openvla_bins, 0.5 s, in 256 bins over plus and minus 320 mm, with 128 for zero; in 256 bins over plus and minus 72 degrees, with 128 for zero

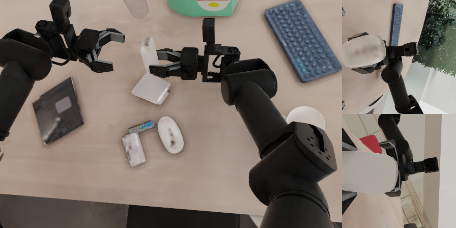R -45 -148 678, -99 -6 12, 13 -76 64, 57. L -130 -167 654, 98 19 0, -16 83 -54, 106. Camera 717, -20 -27 -94

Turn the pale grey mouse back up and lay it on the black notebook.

128 128 128 128 128 128 38 131 126 131 109 143 114 255
